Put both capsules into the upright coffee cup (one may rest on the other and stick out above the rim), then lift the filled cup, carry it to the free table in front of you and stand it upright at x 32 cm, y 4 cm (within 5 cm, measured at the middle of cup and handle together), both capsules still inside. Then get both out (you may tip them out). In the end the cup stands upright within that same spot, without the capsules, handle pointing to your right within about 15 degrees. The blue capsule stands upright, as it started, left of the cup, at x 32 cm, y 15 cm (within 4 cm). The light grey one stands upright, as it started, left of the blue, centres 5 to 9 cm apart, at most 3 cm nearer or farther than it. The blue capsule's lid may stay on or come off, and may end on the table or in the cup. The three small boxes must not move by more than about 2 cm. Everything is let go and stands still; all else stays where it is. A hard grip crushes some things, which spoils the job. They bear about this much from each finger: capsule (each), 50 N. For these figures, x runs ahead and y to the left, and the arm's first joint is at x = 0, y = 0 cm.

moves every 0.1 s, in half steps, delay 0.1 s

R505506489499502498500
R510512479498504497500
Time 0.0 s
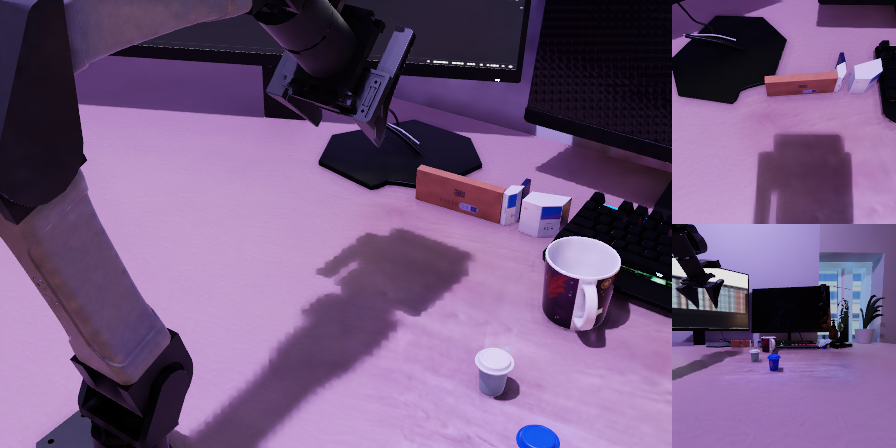C533 R503599451537571560583503445074

R522530451
R536552425494504499500
R544580398489504505492
R542592391488500508492
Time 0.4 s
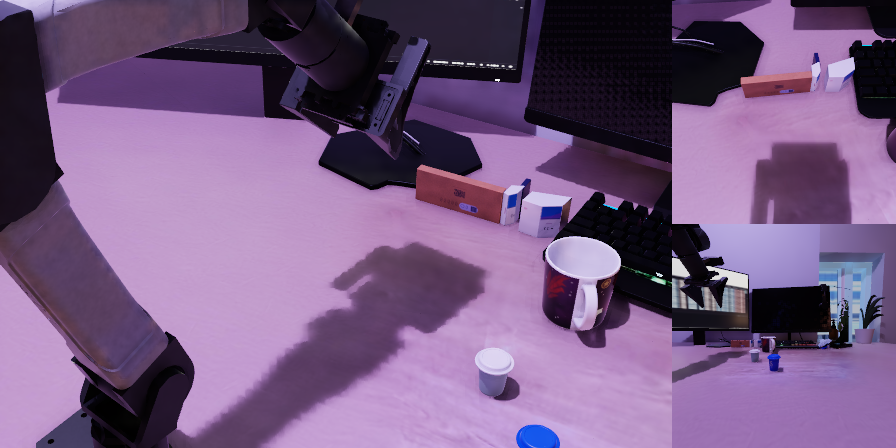C533 R510602440544570557579501438068

R541594390491496508495
R540592391493494507500
R541586393495494506494
R541586397495494503500
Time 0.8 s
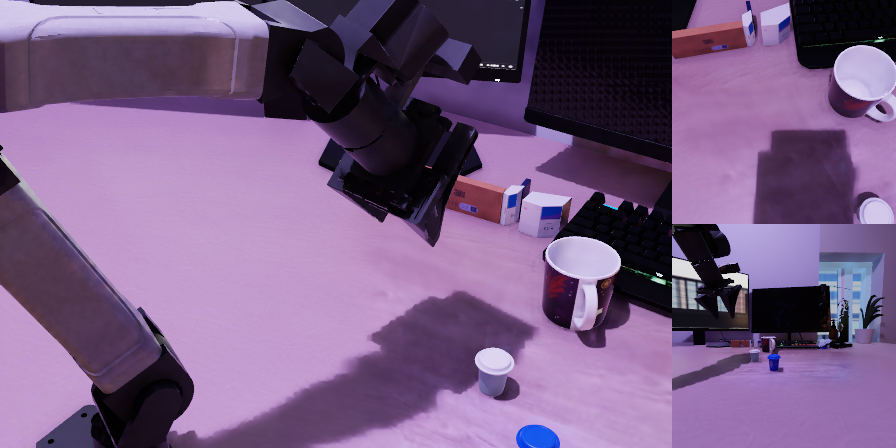C533 R521615416547574549572500431059

R537584405496496505494
R533588413496496508500
R518576437498498511500
R507564457499498513500
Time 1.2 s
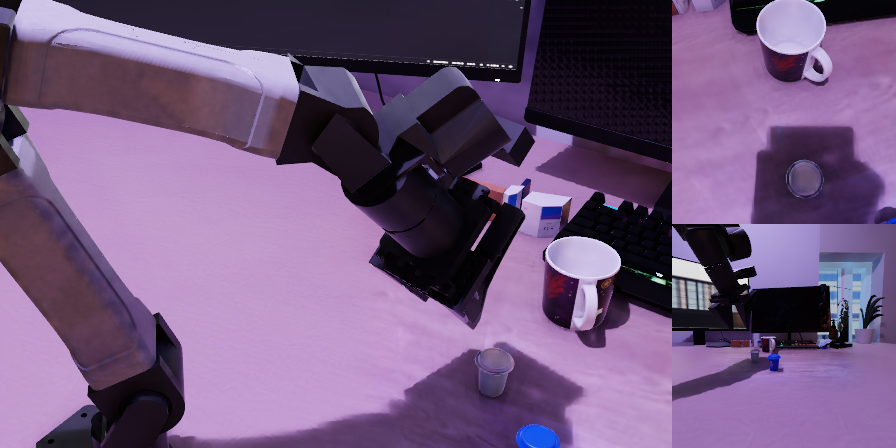C533 R528624402548576544568499427054

R494546485501496512500
R489538498502494511500
R485532503504494509500
R483530504504496509500
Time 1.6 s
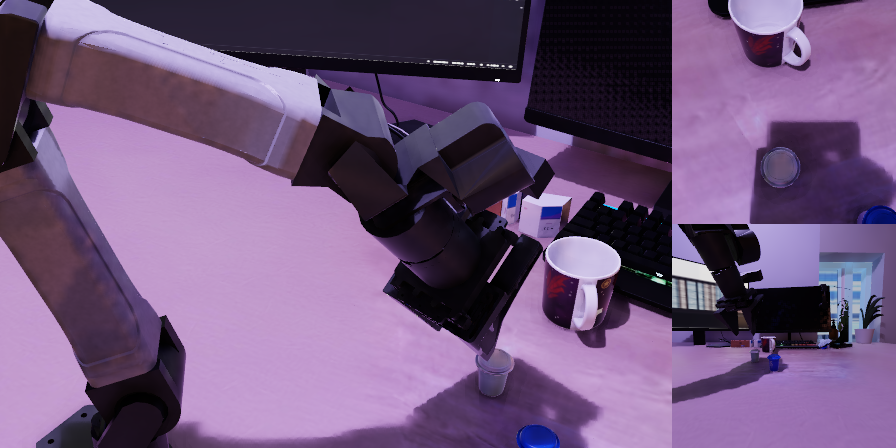C533 R529625399548576544569499427054

R482532502502496511500
R482532502502496511500
R484528501502498511500
R488520501502498506500
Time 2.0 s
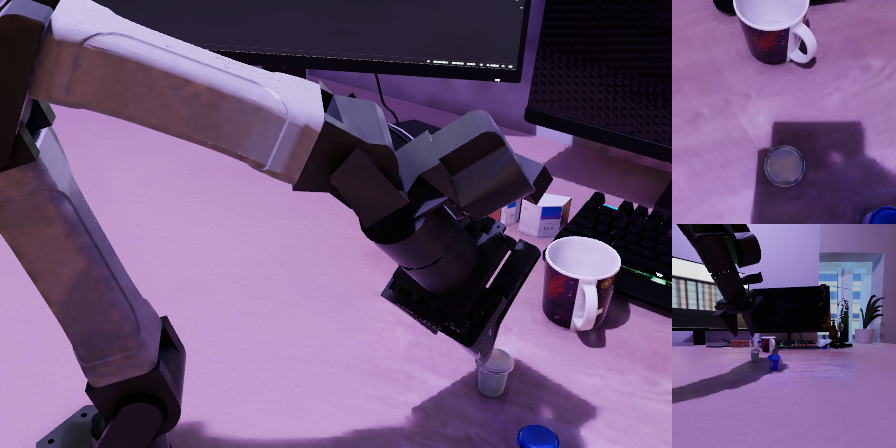C533 R527628400545577545570502428054

R494508502
hold
hold
hold
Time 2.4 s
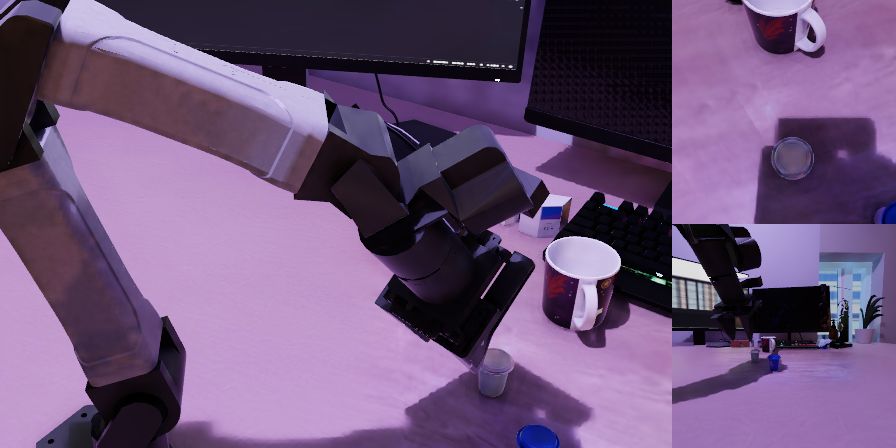C533 R527629400543578546570503429054

hold
R509502503
R520506508501502497500
R538518520499504496500
R555528531499504496500
R561538541499506496500
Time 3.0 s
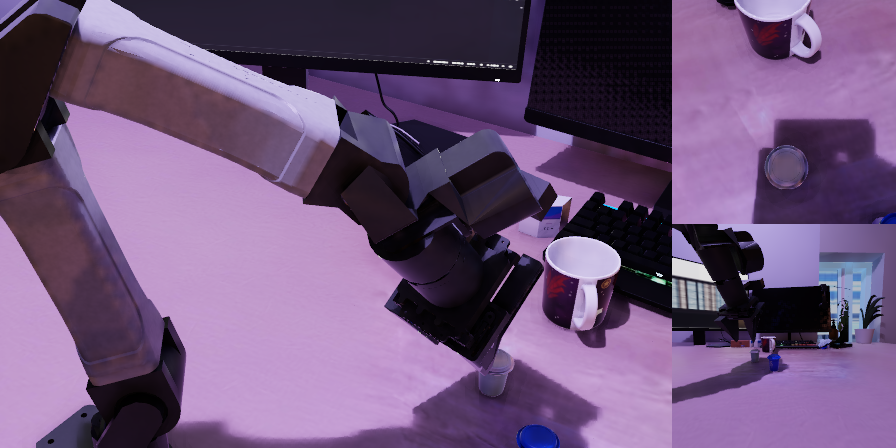C533 R531632402544577547571503429054

R567542542499508496500
R561534533498508494500
R555530528497508492500
R541516518496508493500
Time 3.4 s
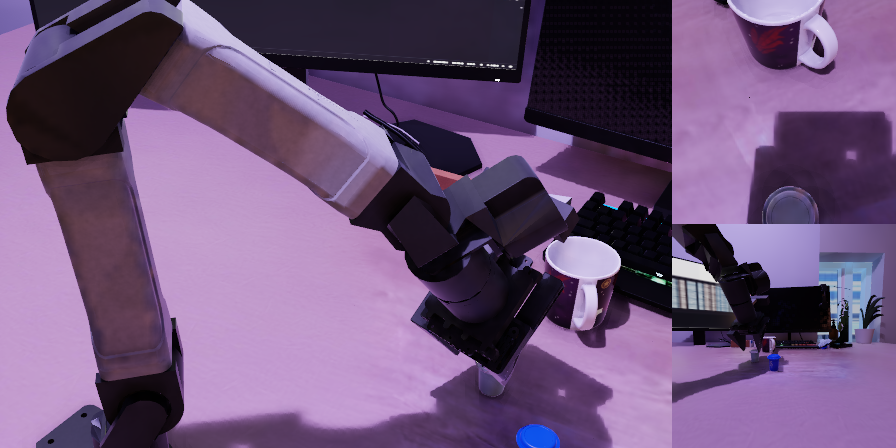C533 R536641408541578548571505430054

R532510512497508495500
R521502505496508498500
R516500502496506498500
R513498501496506498494
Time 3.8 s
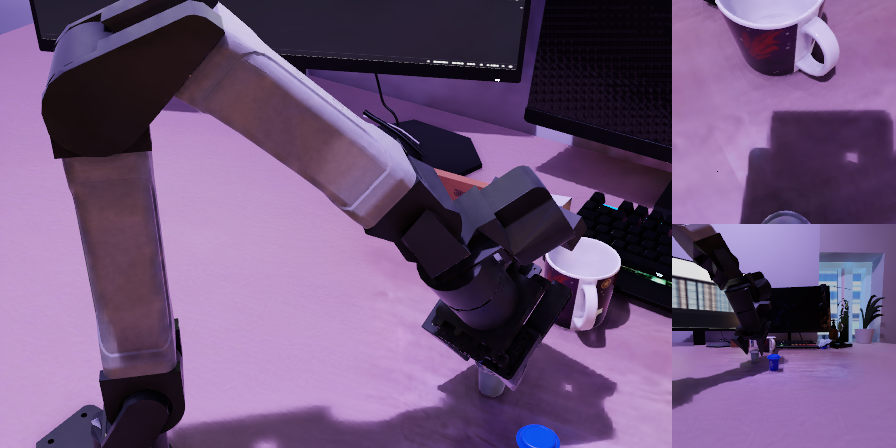C533 R538644409542577548571504430054

R513496501496506498494
R510498500496506498500
R510498500496506501500
R508498502496506501500
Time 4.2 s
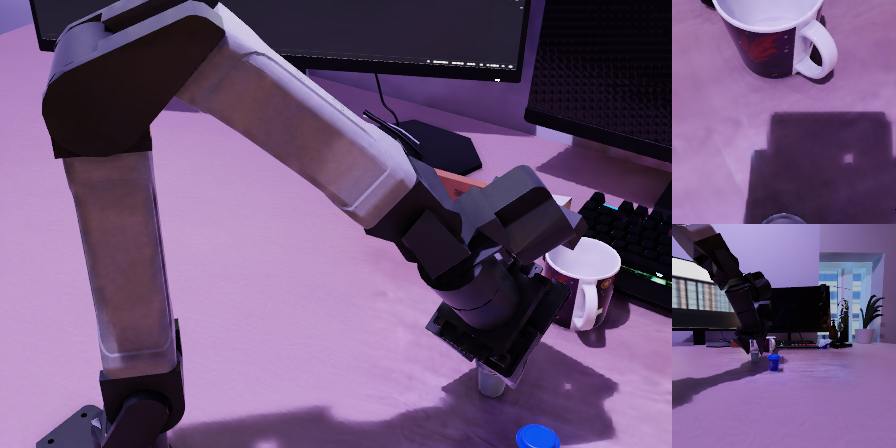C533 R539644409543577547571504430049

R507498500496506501500
R510494500
R509492499499504498493
R507492500501502497493
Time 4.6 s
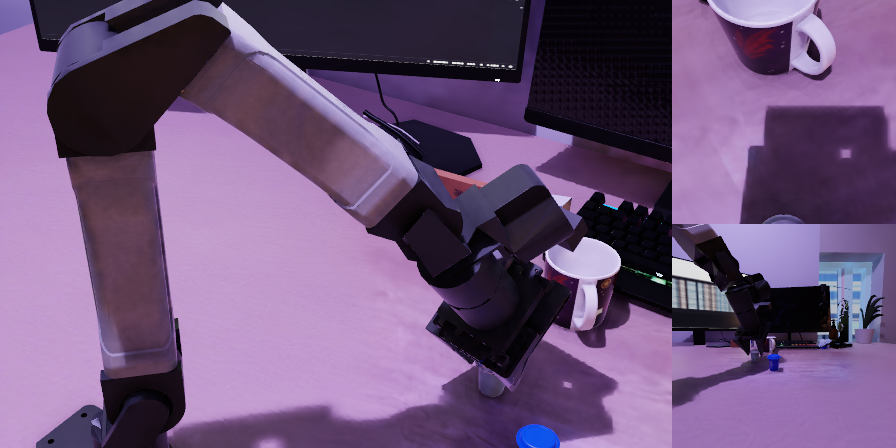C533 R539644409543578545570503428042

R503494501502500499487
R501496502500500500487
R501496502500498500487
R501498502500498500487
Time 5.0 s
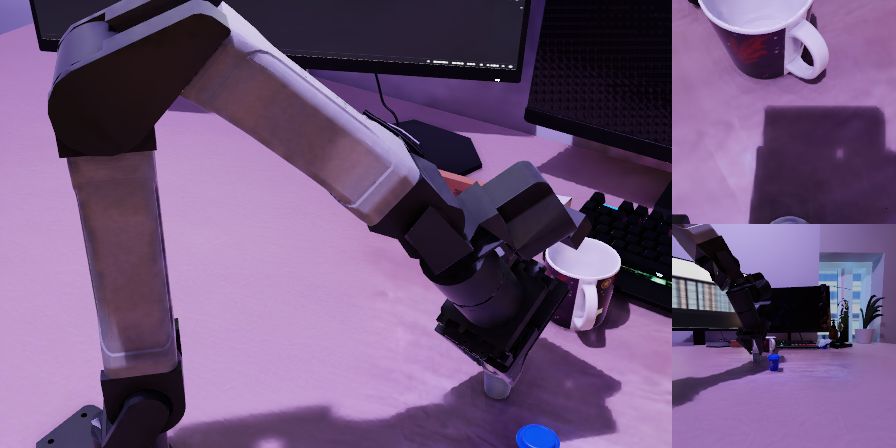C533 R540643409544578545569502428035

R498500501500498500487
R496502501501498502493
R496504501501498502493
R492498498499498503493
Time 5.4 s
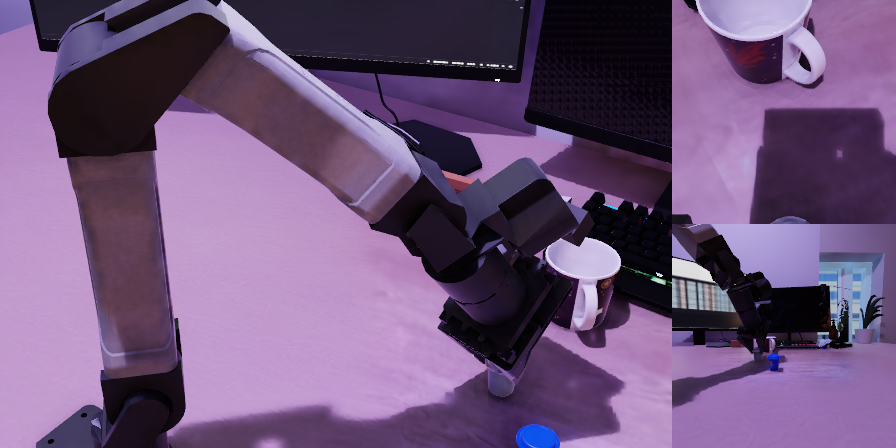C533 R540643409544578545569502428034

R489494498499498506490
R484468498498500508490
R481444501498500508490
R501418519497502507490
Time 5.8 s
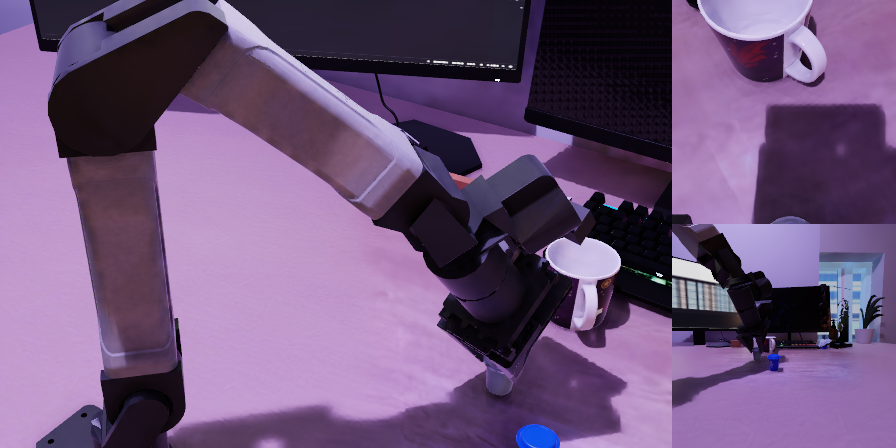C533 R540640409542579544569503428034

R516402535499506506490
R547406565499508503490
R565428582498510504490
R564464587496510512490
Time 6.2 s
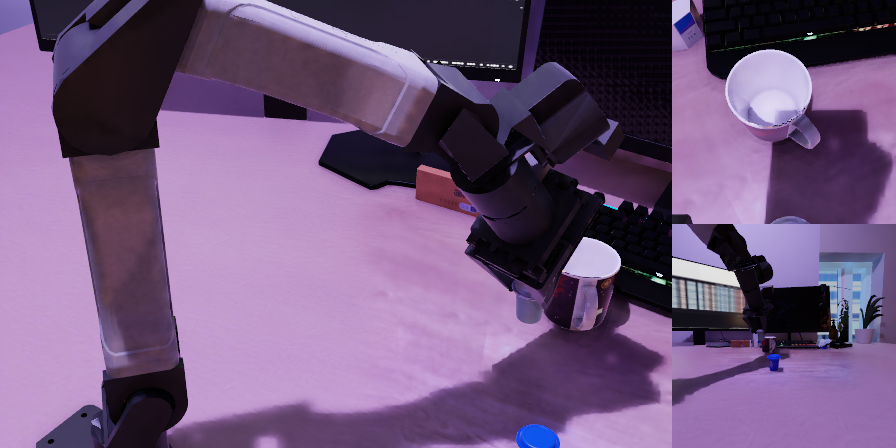C533 R551621421547575547570500429034

R555484581494510516490
R538492556495508513490
R529490539496506508490
R508498512496506508490
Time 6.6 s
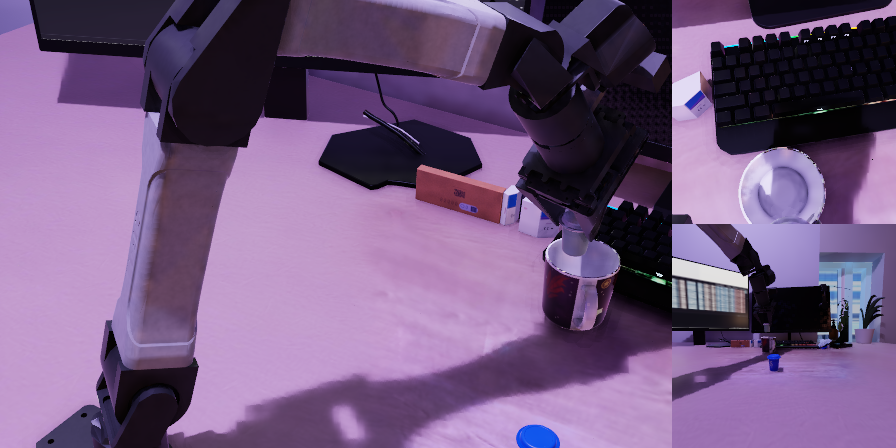C533 R562616436546575547570501428034

R498508497496506508490
R488514489494506509490
R488516489496504508490
R489516491496504508490
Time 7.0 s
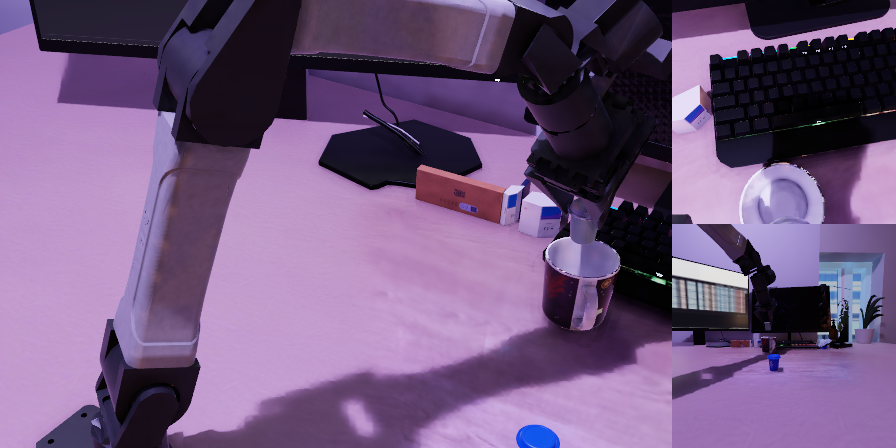C533 R563616436546576545569501428034

R490514492497504507490
R491514494497502507490
R494512495497502507490
R495510496
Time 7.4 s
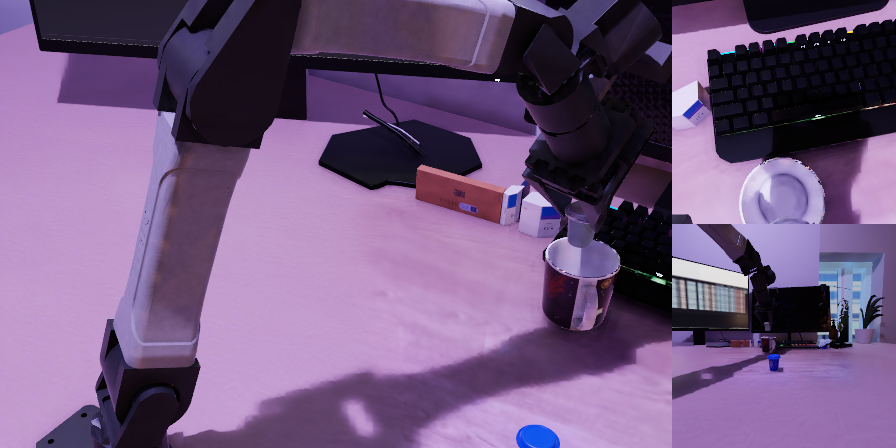C533 R562617435545577544568502427034

R499506498
hold
R503496501
R504494502
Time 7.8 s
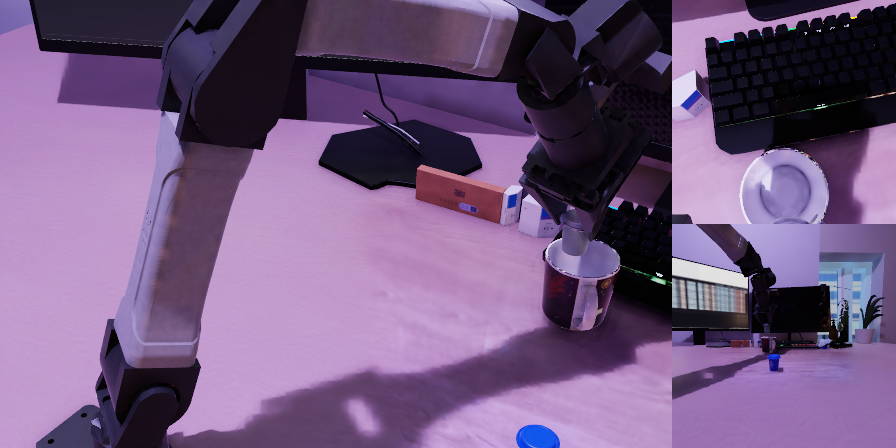C533 R561618434543579543568503427034

R504494502
R504494502
R504494502
R504494502
R503494501
R503496501
hold
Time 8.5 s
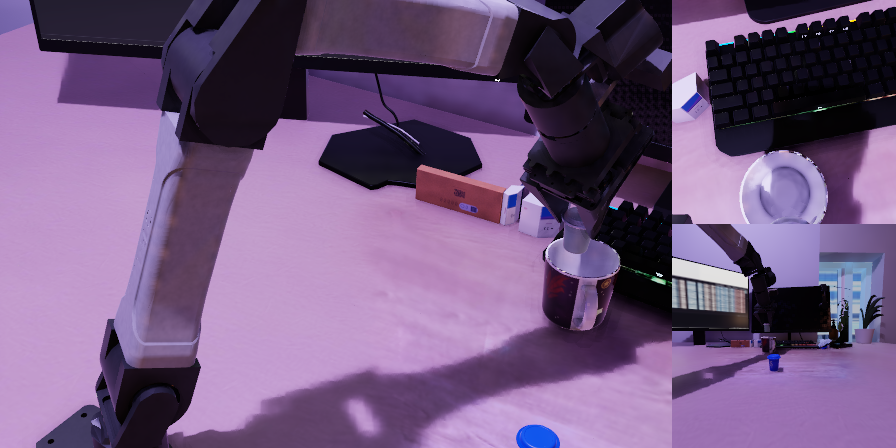C533 R561618435544579543568503427034

hold
R508504509
R518508516501500497490
R532524534
R543538546502500496490
R540554545503500493490
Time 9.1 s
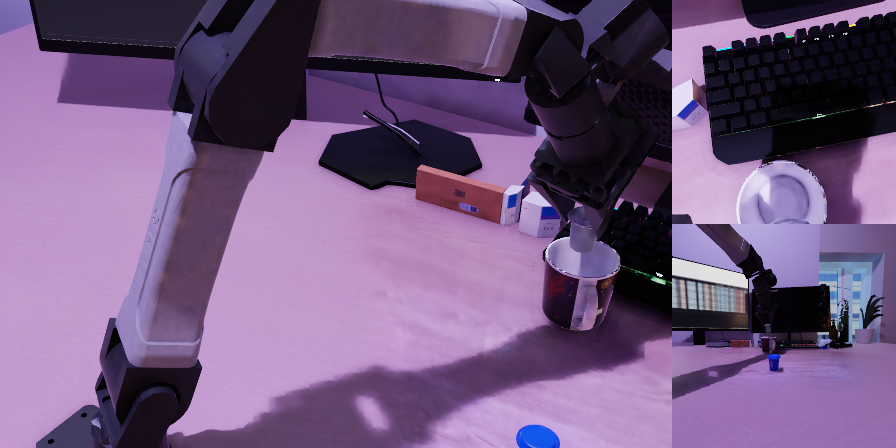C533 R564620438544579543568503427034

R537560537504500492490
R526556521503500491490
R517562510503500493490
R502562503
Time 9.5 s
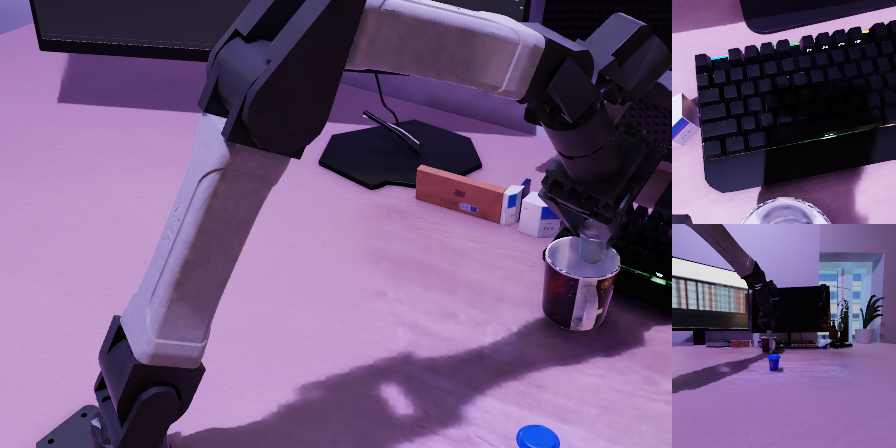C533 R568628442545577544568502427034

R497558499498500501490
R496542501
R497530499
R496526501
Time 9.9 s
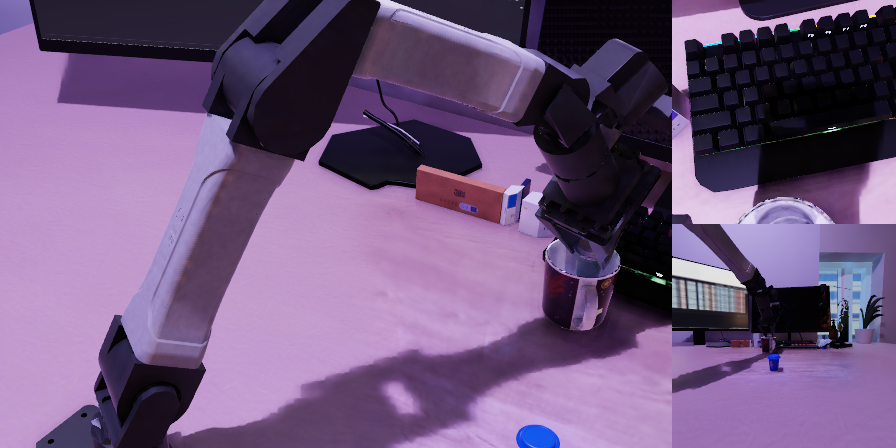C533 R568632442545578544568502427034

R496524501
R494522499
R496520501
R493522500
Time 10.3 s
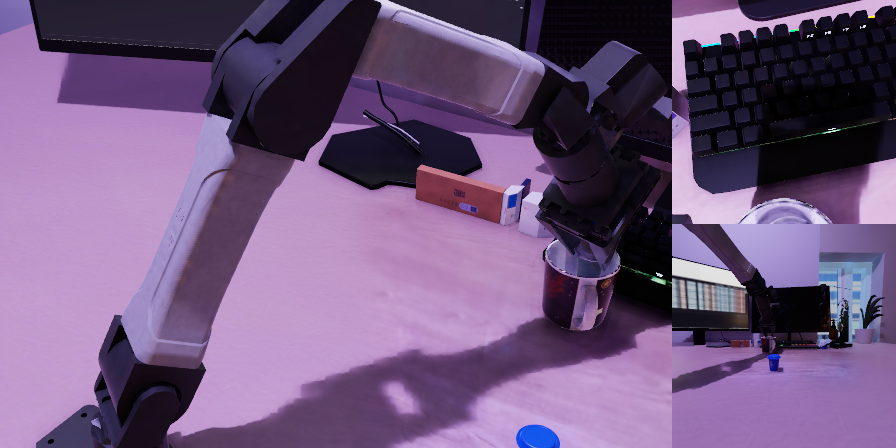C533 R568633442545578544568502427034

R494518499
R497510502
hold
hold
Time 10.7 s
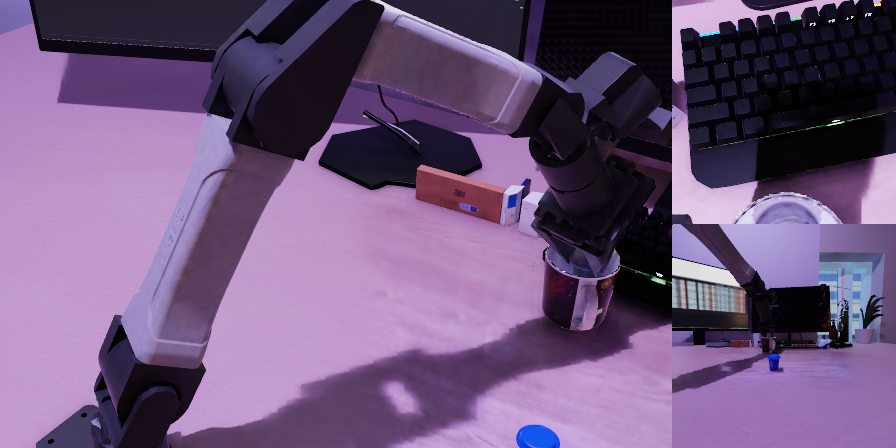C533 R568635442545578544568502427034

hold
hold
R498502497
R498502497
R498502497
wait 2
R499502498499500503514
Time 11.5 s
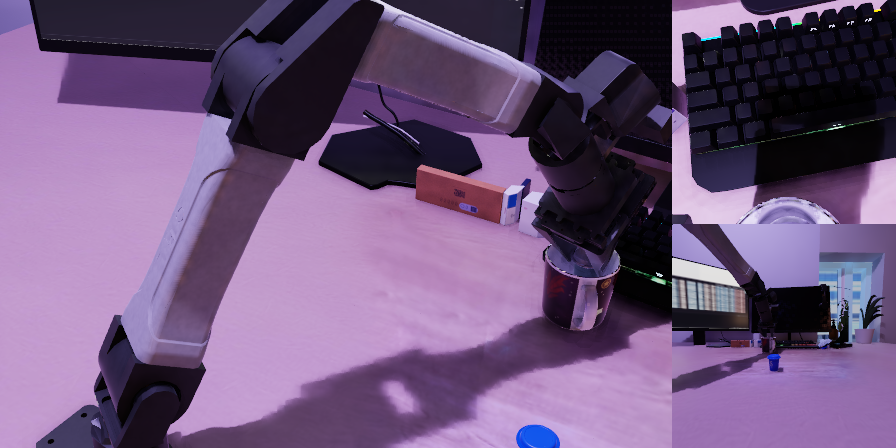C533 R568635442545578544568501427034

R499502498499500503511
R499502498499500503508
hold
hold
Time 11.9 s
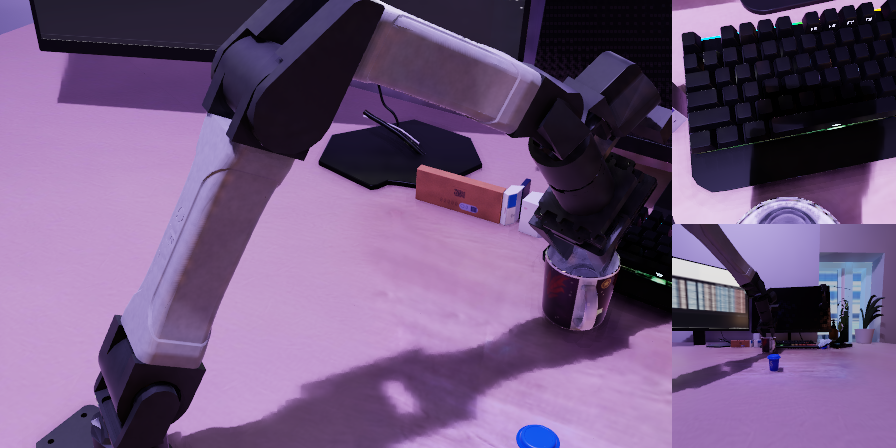C533 R568635442545578544568502427043

hold
hold
R499496498
R499490498
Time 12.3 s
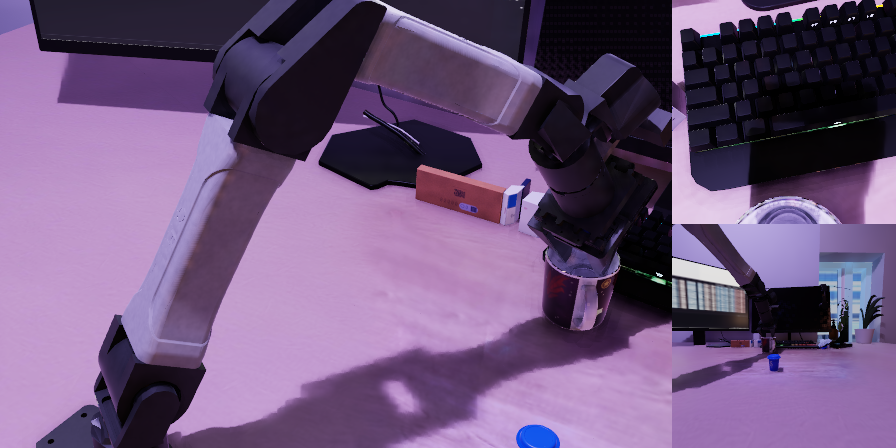C533 R567636442544578543568502427043

R498484497499500503500
R496464498
R495444496499500503500
R490426490500498500500
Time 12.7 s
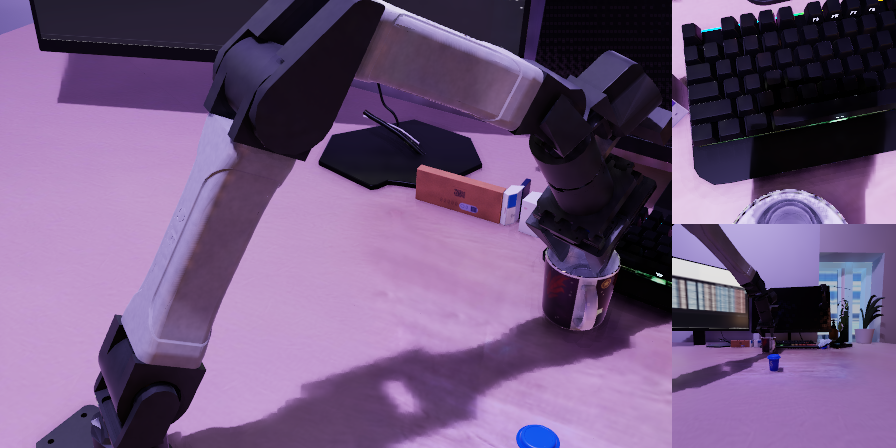C533 R567634441543580542568503427043

R488412479503496498500
R476420451506492491500
R471420425510488486500
R457436394511482480500
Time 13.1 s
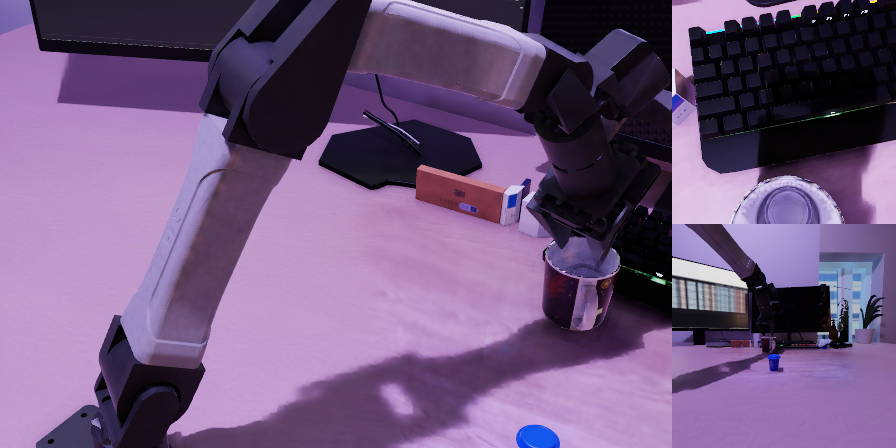C533 R563626433542580543568503427043

R447462379511478480500
R437490378510476483506
R440498383512474482506
R444494388511472478500
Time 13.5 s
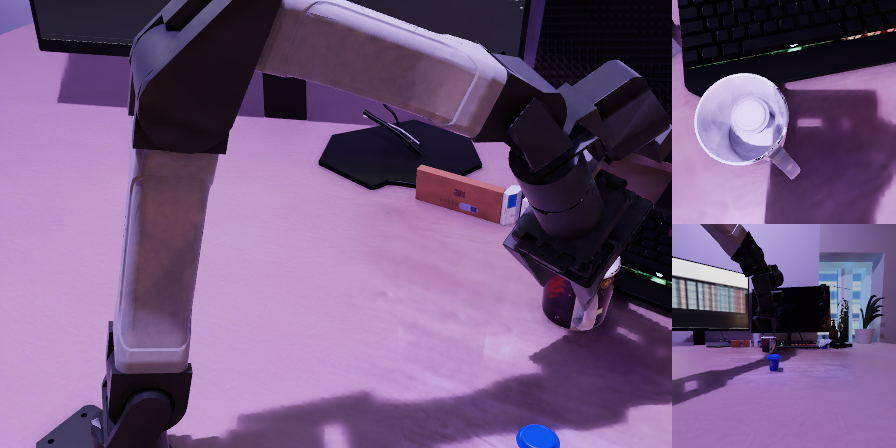C533 R553628412540580545569506428050

R445490390512470475500
R445488390513470472500
R440494391512468475500
R434500400509472482500
